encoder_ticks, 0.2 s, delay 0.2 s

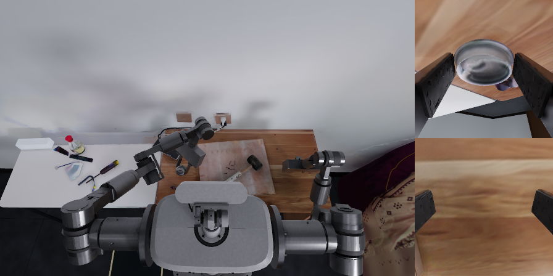R joints 120 -71 -81 -114 21 130 2, 397 -425 55, 26 1 -97, -2 -100 -1, 94. L joints -135 -105 155 -64 -47 125 -25, 404 164 46, -36 35 -86, -70 -72 1, 55. Camera -123 -4 1251, 51 3 -86, 2 -100 -2
3409,1235,1124,748,2286,3531,2067,94,517,848,3809,1319,1516,3469,1759,55

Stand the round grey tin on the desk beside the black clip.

3409,1235,1124,748,2286,3531,2067,94,538,816,3788,1378,1585,3443,1804,14
